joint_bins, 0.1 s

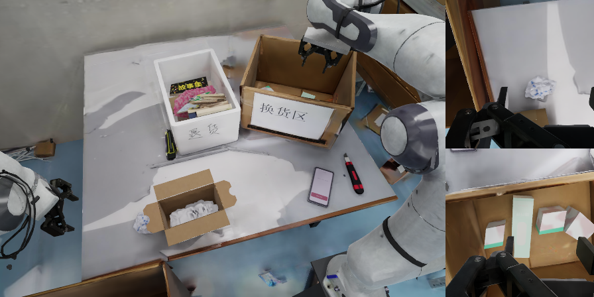R joints -1 11 -7 -91 5 103 30, 623 -451 372, 1 5 -100, 64 76 4, 69. L joints -21 -32 30 -155 7 124 97, 359 410 234, -2 -16 -99, 99 -12 0, 88. Camera -38 62 1032, 53 -15 -84, -27 -96 0

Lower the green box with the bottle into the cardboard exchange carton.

127 128 128 128 128 128 128 198 128 128 128 128 128 128 128 255
